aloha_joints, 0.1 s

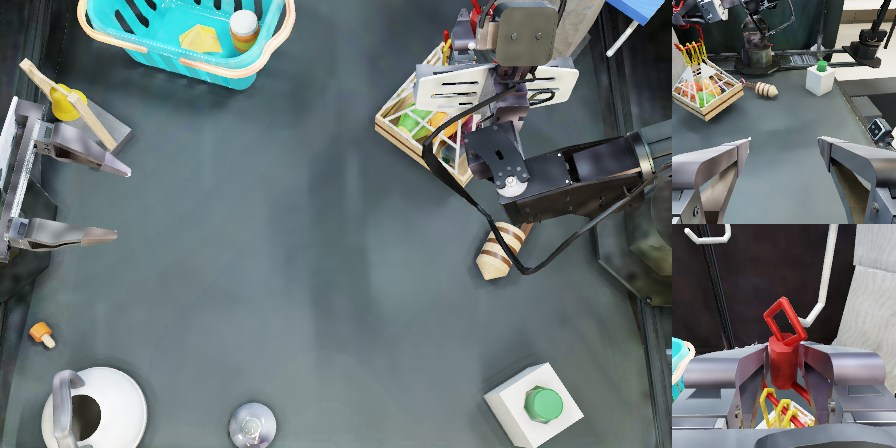R joints 11 -6 31 -75 91 117, 148 -164 275, 98 5 -21, 5 -100 -1, 18. L joints -10 -60 62 11 19 -12, -35 204 251, -12 -93 -34, -99 13 0, 57. Camera -242 -14 848, 29 0 -96, 0 -100 0
[-0.173, -1.044, 1.085, 0.189, 0.324, -0.205, 0.94, 0.189, -0.111, 0.534, -1.316, 1.592, 2.038, 0.30]

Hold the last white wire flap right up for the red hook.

[-0.173, -1.044, 1.085, 0.189, 0.324, -0.205, 0.96, 0.156, -0.144, 0.591, -1.329, 1.562, 2.050, 0.00]
